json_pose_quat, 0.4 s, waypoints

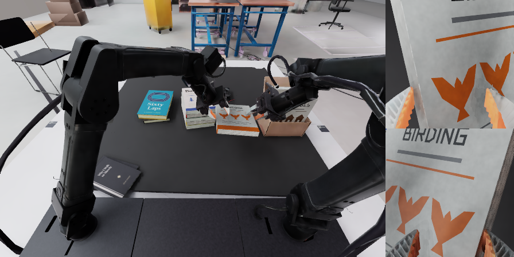R 323 -226 162, 34 55 -76, 13 -83 -54, 42. L 339 -112 158, 9 -55 -83, -16 -83 54, 48. Camera -132 -9 539, 72 0 -70, 0 -100 0
{"right": {"position": [0.323, -0.226, 0.162], "rotation": [0.289, -0.939, -0.014, -0.185], "gripper": 0.042}, "left": {"position": [0.339, -0.112, 0.158], "rotation": [0.286, 0.954, -0.063, 0.067], "gripper": 0.048}}

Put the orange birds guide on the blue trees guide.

{"right": {"position": [0.383, -0.175, 0.182], "rotation": [0.305, -0.928, -0.038, -0.210]}, "left": {"position": [0.379, -0.102, 0.198], "rotation": [0.363, 0.923, -0.099, 0.086], "gripper": 0.047}}
